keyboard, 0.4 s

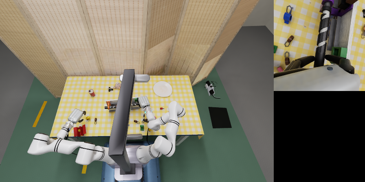R 26 1168 596, -36 92 15, -26 -25 93, 22, tips -7 78 132, -5 123 139, -14 89 85, -32 88 81, -51 93 79. L -441 1172 473, 31 93 20, 34 -31 89, 33, tips 13 68 134, 16 123 141, 20 86 84, 37 87 77, 56 94 73. Camera 1365, 1 85 53, 100 -1 0

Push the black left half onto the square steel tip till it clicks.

R> a3 s1 x22 L> z4
